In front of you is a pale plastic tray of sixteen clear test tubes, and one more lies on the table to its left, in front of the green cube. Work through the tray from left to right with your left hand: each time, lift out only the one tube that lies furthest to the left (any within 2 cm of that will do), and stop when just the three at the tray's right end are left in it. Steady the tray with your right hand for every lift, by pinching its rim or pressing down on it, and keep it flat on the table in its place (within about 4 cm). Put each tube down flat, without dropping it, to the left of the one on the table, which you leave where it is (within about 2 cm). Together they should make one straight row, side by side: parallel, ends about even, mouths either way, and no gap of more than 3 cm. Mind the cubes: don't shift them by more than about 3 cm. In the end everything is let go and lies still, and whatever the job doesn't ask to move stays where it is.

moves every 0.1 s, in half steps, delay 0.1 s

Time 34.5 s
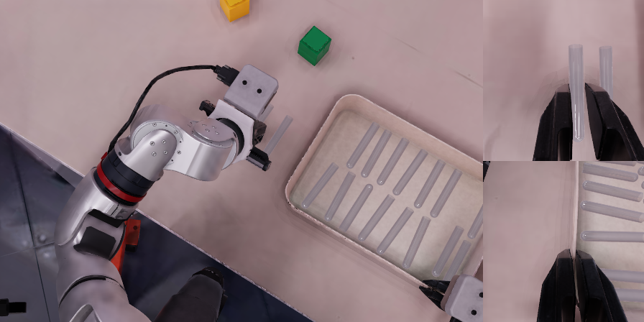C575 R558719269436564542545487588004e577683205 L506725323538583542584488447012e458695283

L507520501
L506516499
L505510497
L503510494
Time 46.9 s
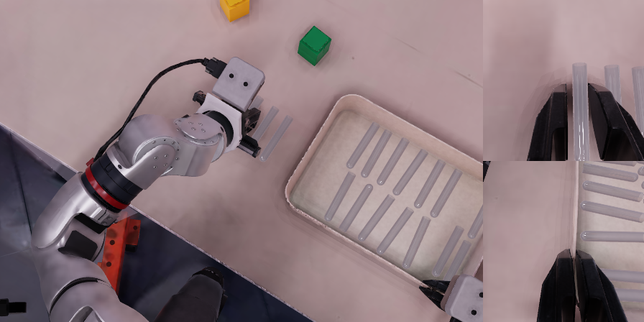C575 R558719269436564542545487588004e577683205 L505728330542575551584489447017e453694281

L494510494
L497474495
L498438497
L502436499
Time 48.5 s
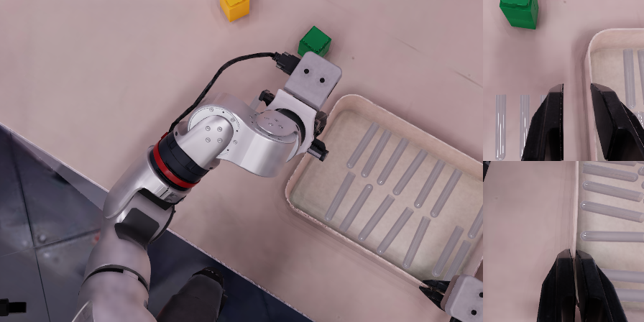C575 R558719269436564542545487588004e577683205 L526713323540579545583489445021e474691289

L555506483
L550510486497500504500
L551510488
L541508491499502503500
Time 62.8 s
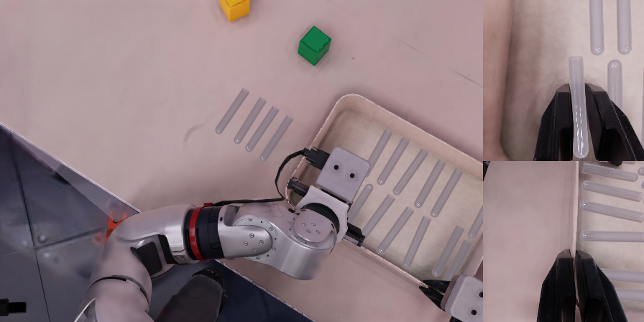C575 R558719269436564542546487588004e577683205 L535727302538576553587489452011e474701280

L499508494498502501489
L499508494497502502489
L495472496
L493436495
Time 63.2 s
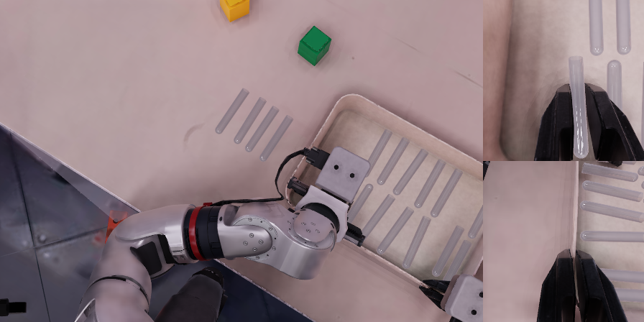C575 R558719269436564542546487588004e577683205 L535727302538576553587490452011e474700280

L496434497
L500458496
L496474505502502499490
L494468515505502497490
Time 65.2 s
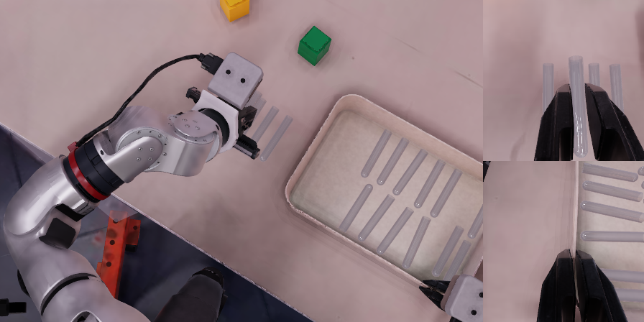C575 R558719269436564542545487588004e577683205 L503720328542576549583488446011e447685284

L469500526500498500490
L473498522
L477500520
L478498519
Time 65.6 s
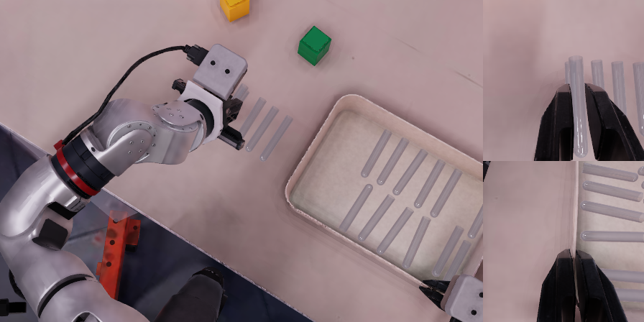C575 R558719269436564542545487588004e577683205 L499721331543577548583488446011e446684284

L478498519
L482496517
L482494517503498501490
L480496518
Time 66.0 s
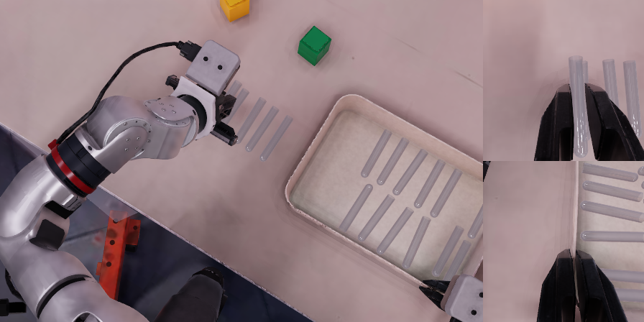C575 R558719269436564542545487588004e577683205 L497722332543577548583488446011e445683284

L481496515
L488496511
L491494509
L490494508
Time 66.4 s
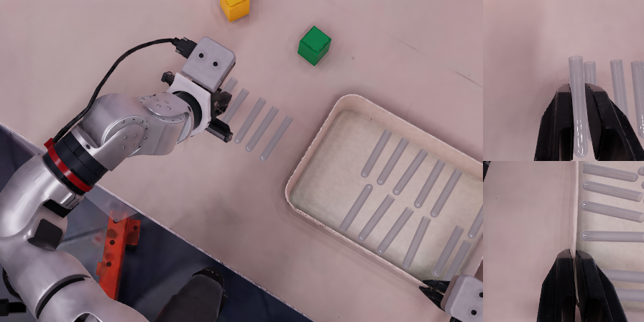C575 R558719269436564542545487588004e577683205 L495723333543577548583488445011e445683283

L492492507
L493492508e502504499
L493492508e503504501
L493492508
L490492508
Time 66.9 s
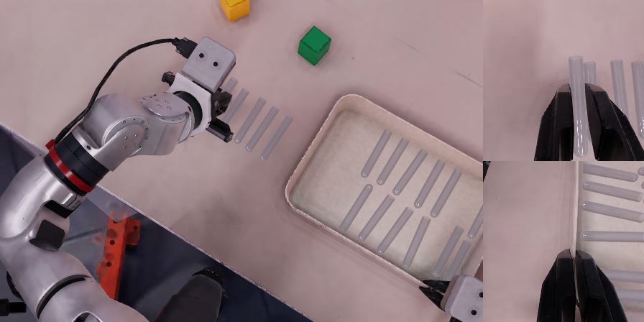C575 R558719269436564542545487588004e577683205 L495723334542577548583488445011e445683283

L492492507
L494492506
L494494506
L494494506
L494494506
L491506505
L488522507
L492528507
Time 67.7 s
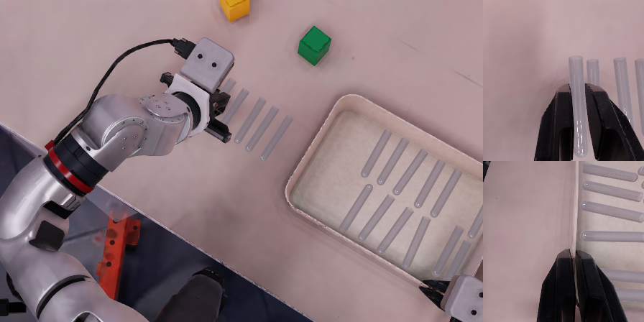C575 R558719269436564542545487588004e577683205 L495724333542577548583488445011e445684283

L494528506
L496520505
L493512508
L491510505
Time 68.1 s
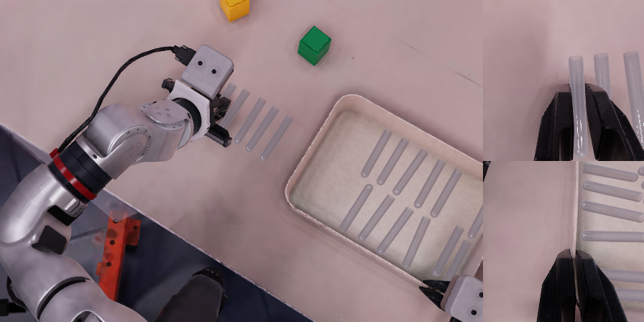C575 R558719269436564542545487588004e577683205 L495728334543576549583488445011e445686282

L489510501
L490508499497498504514
L490510499496498505505
L489510497496498505500
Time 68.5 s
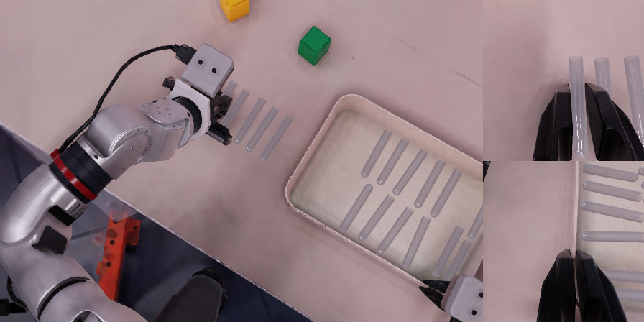C575 R558719269436564542545487588004e577683205 L496728334544575550583488445012e445686282

L487510498496496505500
L488510495
L488510495
L488508495
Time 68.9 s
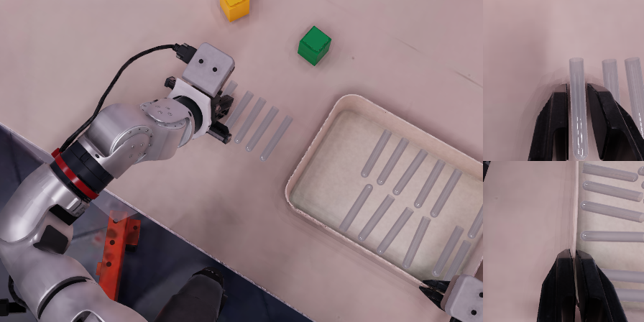C575 R558719269436564542545487588004e577683205 L496728335543575550583488446016e445686282

L489474497
L492438498
L497436499
L504448503
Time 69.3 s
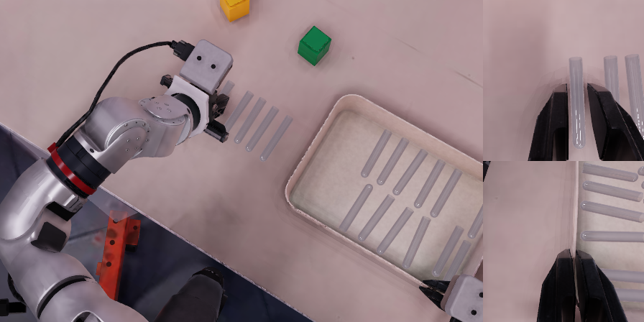C575 R558719269436564542545487588004e577683205 L494724334540577549584490447016e445684283

L513474495
L526476493
L551474485499500498506
L565474477498500501506
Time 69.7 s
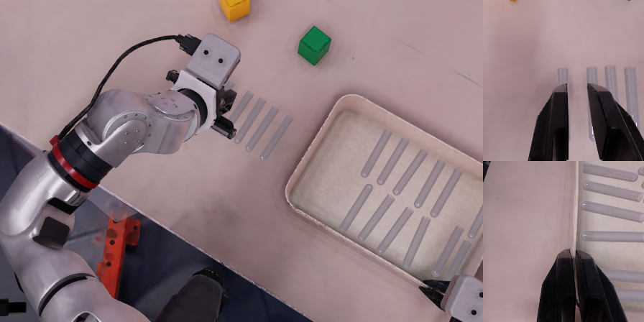C575 R558719269436564542545487588004e577683205 L498719333540577549584490447017e447684285

L573478471
L569480468495500503500e563524518
L570480470e568522515
L567480472495498503500
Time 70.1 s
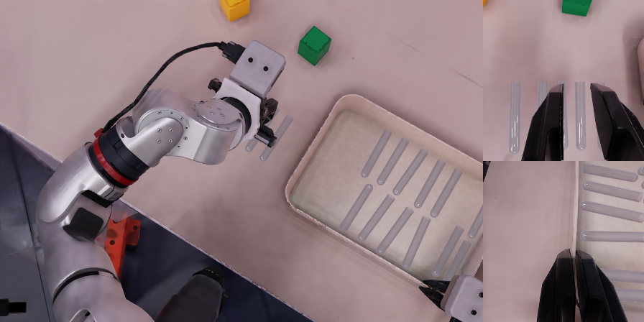C575 R558719269436564542545487588004e577683205 L511716328540578548584489446021e457687288

L562482479497496504500
L570488473495496503500
L570490473
L571498472
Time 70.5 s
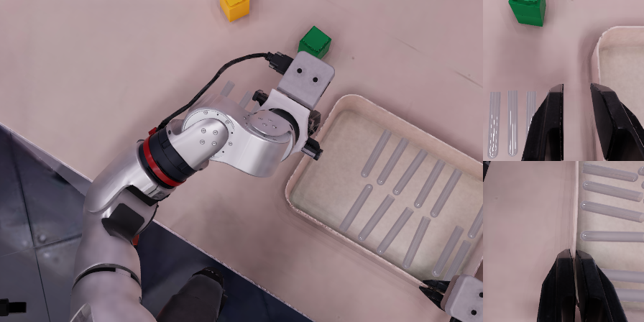C575 R558719269436564542545487588004e577683205 L524713323539579547584490447021e470689290

L571504475497498502500e575508490
L568506478e575506486
L541502491
L528502501502496503500
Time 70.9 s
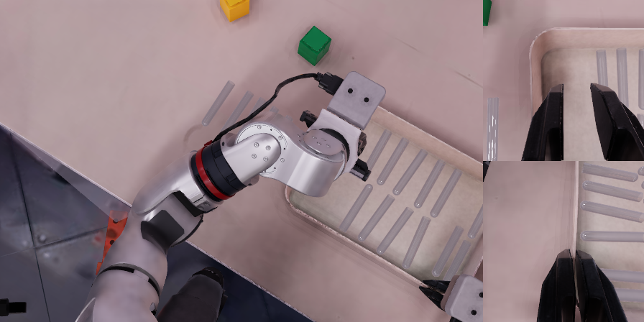C575 R558719269436564542545487588004e577683205 L537714317540581543584487447021e481690288

L530506497
L536508491
L527506494e530502488
L521506497500498500500e527504487
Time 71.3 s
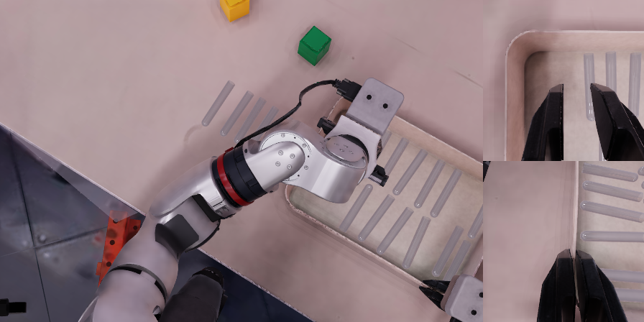C575 R558719269436564542545487588004e577683205 L542717316537582544585489449021e486690287

L514506501
L509508504
L512508500
L511506499
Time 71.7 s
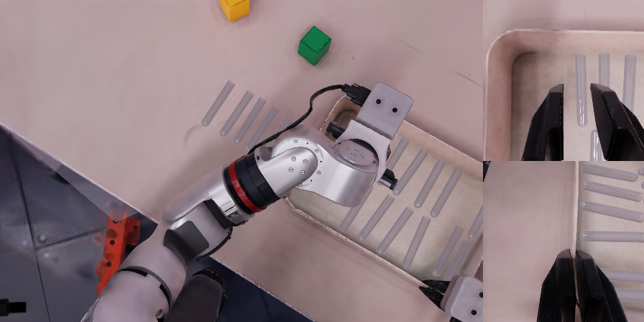C575 R558719269436564542545487588004e577683205 L545719315537582543586489449021e489691285

L511506499
L508508498
L506506499
L503502498
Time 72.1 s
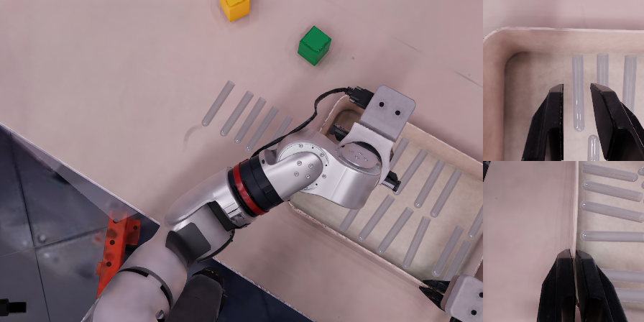C575 R558719269436564542545487588004e577683205 L546720315537582544586489450021e490691284

hold
L503498498
L503496498
L503496498
L503496498
L503496498
L504496500
L504496500
L503496501
L503496501
L503496501
L503496501
L503510496
L503524494
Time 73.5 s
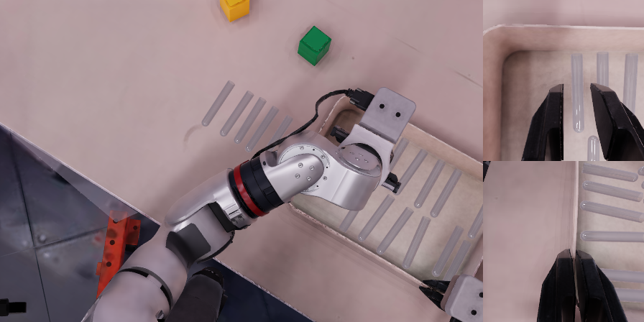C575 R558719269436564542545487588004e577683205 L546721315537582544586489449021e490692284

L502534495
L503534496
L502526499
L500520500
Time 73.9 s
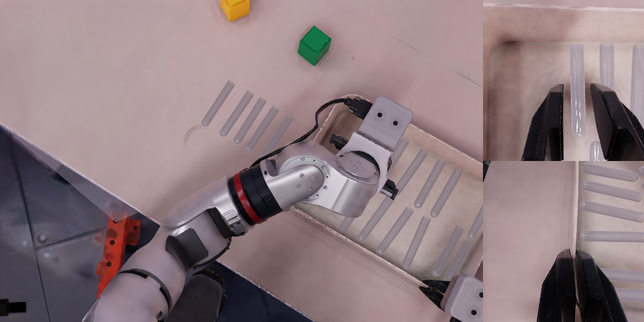C575 R558719269436564542545487588004e577683205 L547726314537582544585488449021e489694283

L500512500
L497512499
L496512497497502504479
L494512497497502504479
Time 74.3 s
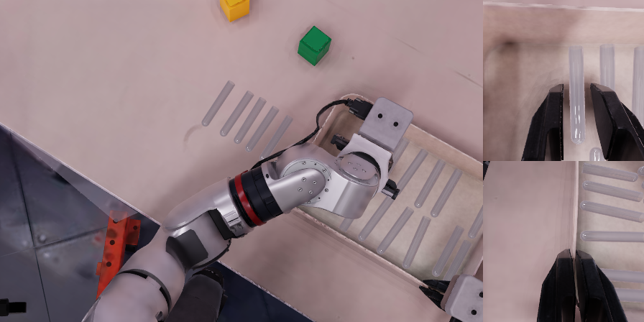C575 R558719269436564542546487588004e577683205 L547727315538581545586488450016e489694283

L496510493497502504489
L494510494497502504490
L494510494497502504490
L494474497
L492438498
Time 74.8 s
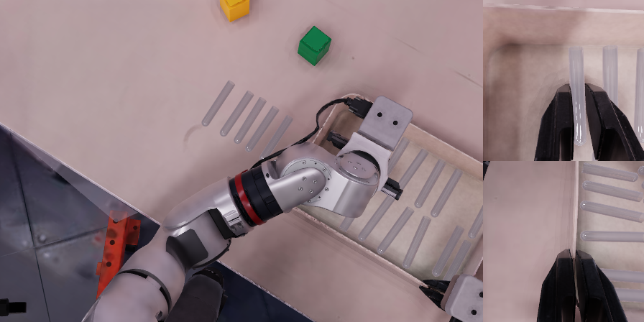C575 R558719269436564542546487588004e577683205 L547727315537581545586489450011e489693283

L496436497
L501454497
L488478502
L477478508
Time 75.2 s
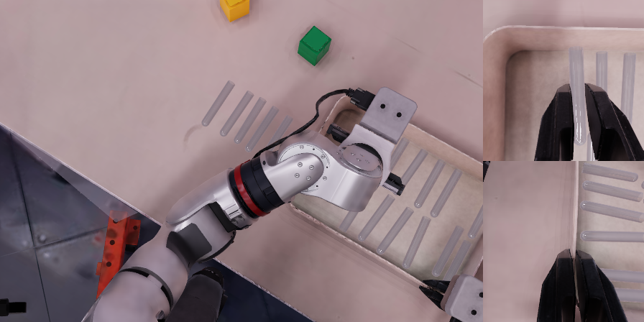C575 R558719269436564542545487588004e577683205 L545719315536582544586490449011e490691284

L455474518
L438476521
L440476520e463508507
L439480518e462508505
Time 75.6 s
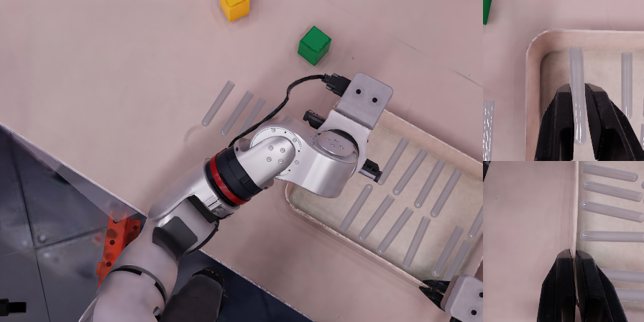C575 R558719269436564542545487588004e577683205 L537716319535582545586491450011e484692286

L433486524
L433490524501504497490
L436494522
L434500521501506497490
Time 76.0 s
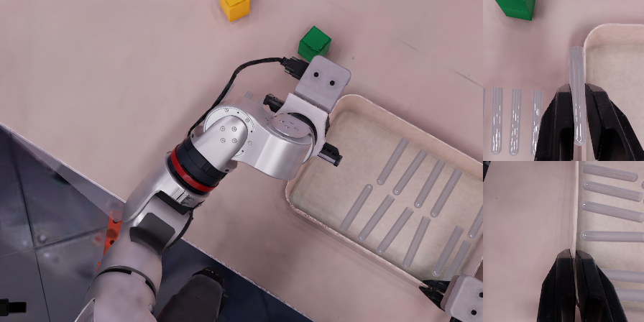C575 R558719269436564542545487588004e577683205 L525715323535582545586491450011e476692287

L436502522
L438506521e437486503
L434510525e434484500
L434510525
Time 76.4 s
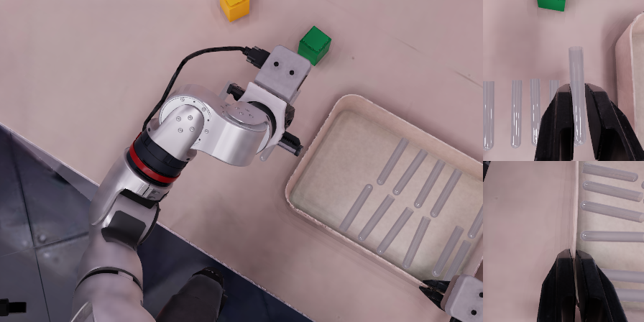C575 R558719269436564542545487588004e577683205 L513716326537582544585490448011e467692288

L439512522
L432510526
L431510529502500499490
L441506526e446470493
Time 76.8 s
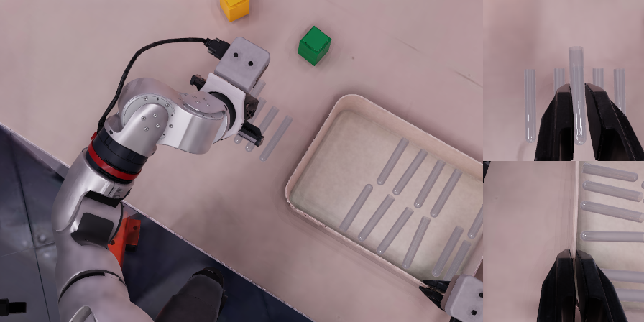C575 R558719269436564542545487588004e577683205 L503719330538582543584489447011e457689287

L450504521e453468494
L460506518
L476506511
L475502512
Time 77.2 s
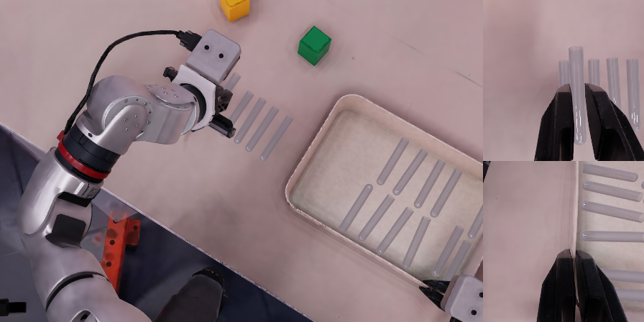C575 R558719269436564542545487588004e577683205 L495721333539582542583489446011e450686286

L473502513
L472502511
L473502513
L478500510
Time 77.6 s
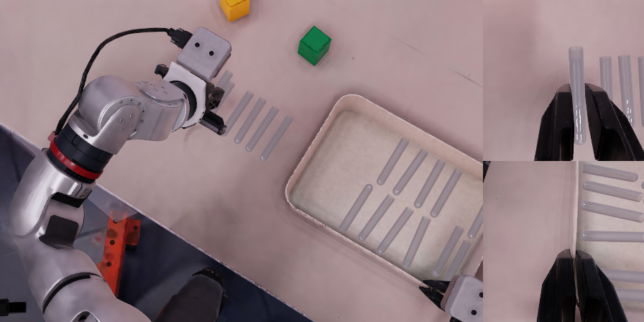C575 R558719269436564542545487588004e577683205 L493721334539582542583488446011e448684285

L476500511
L476502511501498502490e486484499
L478500510
L484500509
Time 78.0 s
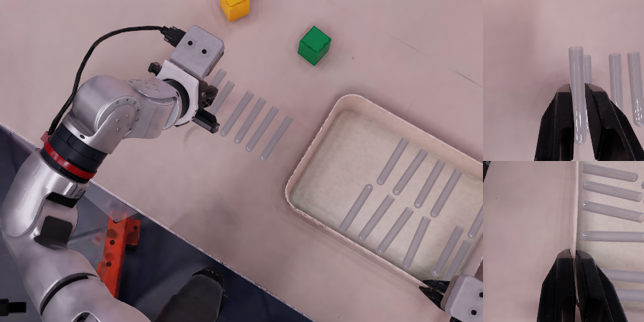C575 R558719269436564542545487588004e577683205 L490722335539582542583489446011e447683285

L491498505
L490496506
L490494506
L490496506
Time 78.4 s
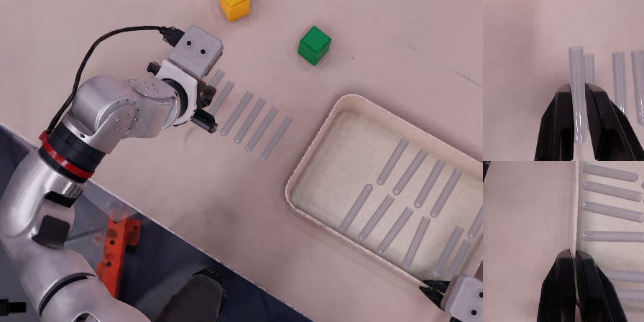C575 R558719269436564542545487588004e577683205 L490722335539582542583489445011e446682285

L490496506
L488496507
L490494506
L490496506
L490496506
L490496506
L490496506
L482500508
L478506510
L480516509
L488526507
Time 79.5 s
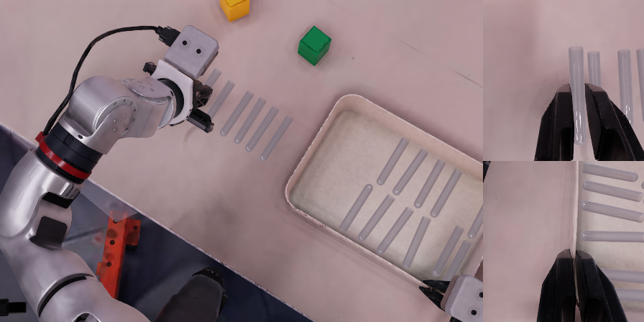C575 R558719269436564542545487588004e577683205 L489723335539582542583488446011e446682284

L495528503
L498526501
L497520502
L495514503
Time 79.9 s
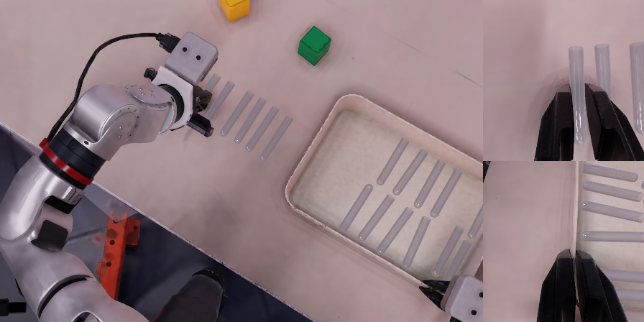C575 R558719269436564542545487588004e577683205 L489728335539582542583489446011e446684283

L492510502
L491510500
L490510499497498502514
L490510499497498502505
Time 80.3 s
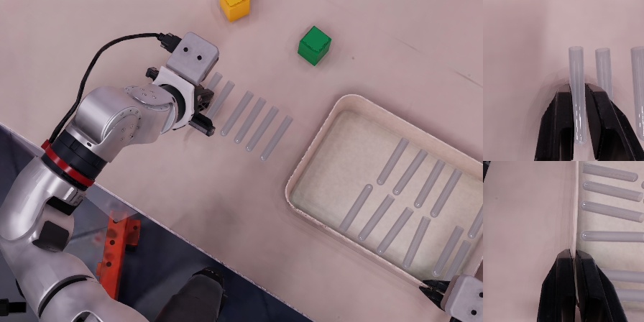C575 R558719269436564542545487588004e577683205 L489728336540581544583488446012e446685283

L489508497
L487510498
L488510495
L488510495
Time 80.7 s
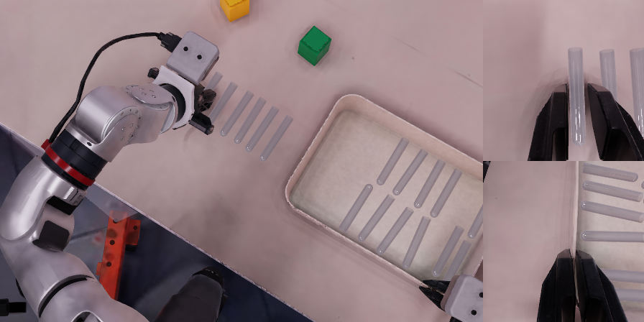C575 R558719269436564542545487588004e577683205 L489728336540581544583488446016e446684283

L488510495
L494474497
L498438497
L501436497
L502454499
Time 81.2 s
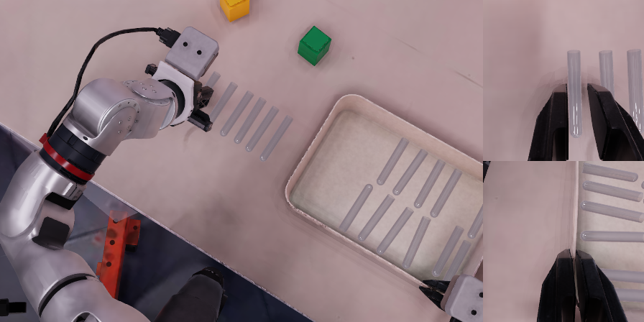C575 R558719269436564542545487588004e577683205 L489723336538582543584490446016e446683284

L509480491499500498500
L524482486502502495500
L548478475503504489508
L564476467504506486508
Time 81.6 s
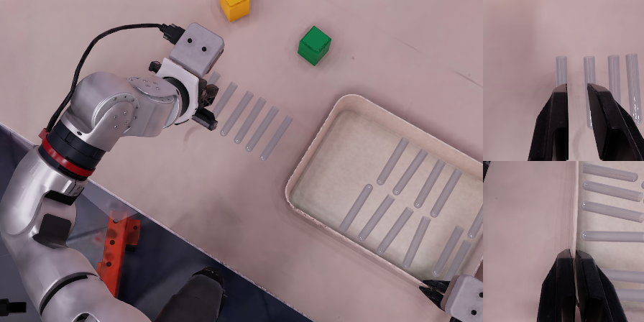C575 R558719269436564542545487588004e577683205 L490720335538582543584489446016e447682285

L568478462504506486505
L568478462505506488500
L570476461506506485500
L571476463506506485500
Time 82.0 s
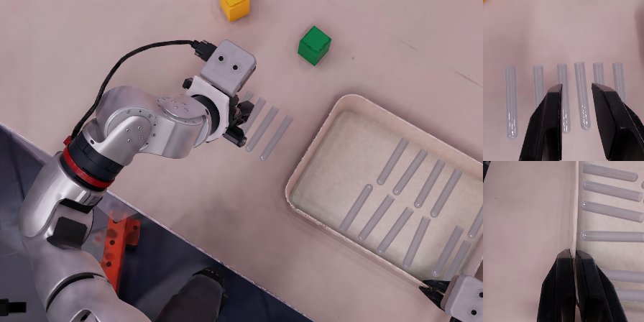C575 R558719269436564542545487588004e577683205 L503717328546578543580485443023e451688285

L572478460505506488500
L572480457503506489500
L570482457503506489500
L566490454502504492500
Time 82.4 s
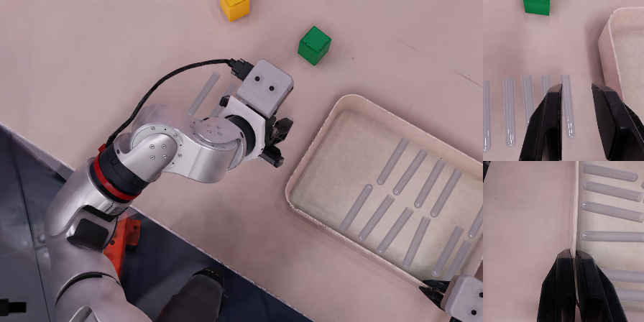C575 R558719269436564542545487588004e577683205 L516714321553573544577481440023e457692285

L568494453
L567496451503500496500e560530489
L562504447503498501500e564530483
L556512448503496505500
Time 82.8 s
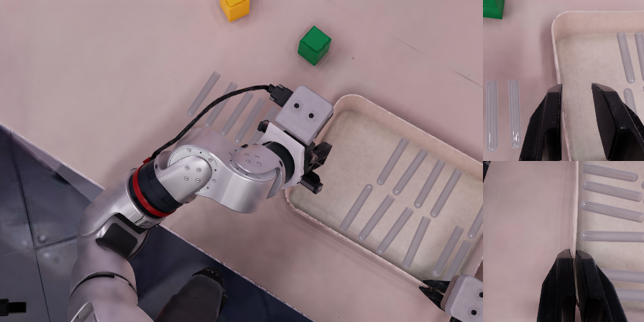C575 R558719269436564542545487588004e577683205 L528713313556571543576478439023e466696284

L546514456505494509500
L533510468504496507500
L524512473504496507500
L521514477502496508500
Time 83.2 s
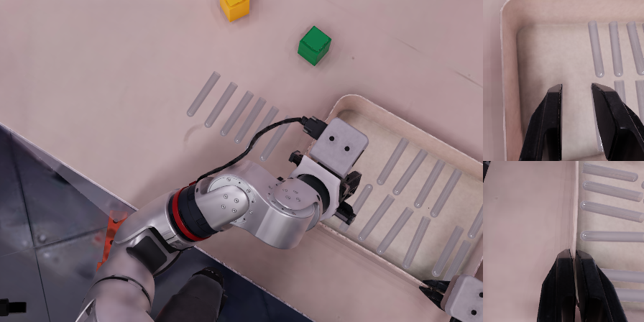C575 R558719269436564542545487588004e577683205 L536715305552572546578481441023e475700280

L522516474501496506500
L518514479501498506500
L511510487
L508510486501498506500
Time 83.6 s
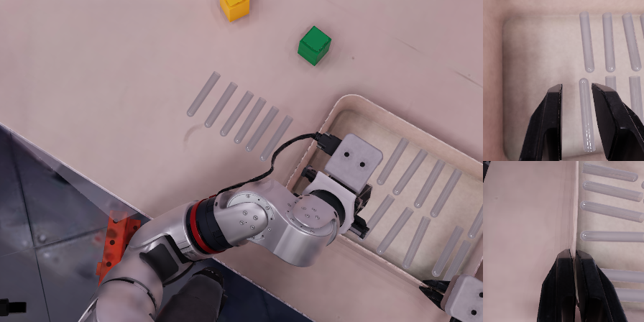C575 R558719269436564542545487588004e577683205 L539717302549573547580484442023e479701278

L508510486499498507500
L509510483499498507500
L506512485499496507500
L505508488
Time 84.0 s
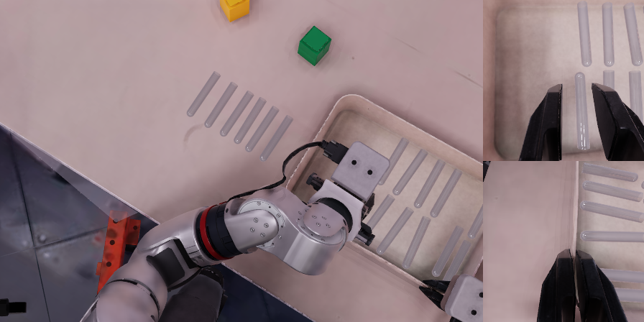C575 R558719269436564542545487588004e577683205 L540719300545575548582487444023e481702277

L502506492
L501508493500498504500
L502508492
L502506492
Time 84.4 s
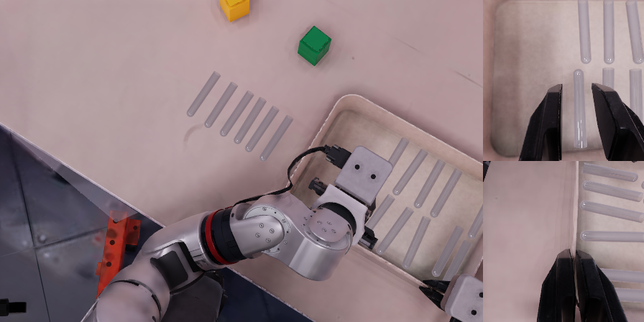C575 R558719269436564542545487588004e577683205 L540720299542576549583489446023e482702276

L502504495
L502502495
L502502495
L502502495
L502502495
L502502495
L502502495
L501500497
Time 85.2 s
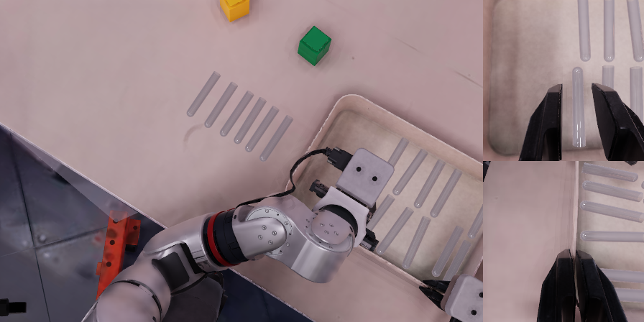C575 R558719269436564542545487588004e577683205 L540720299542577549583489446023e483703276

L501500497
hold
L501514493
L501528490500502500500
L504534491
L504534495
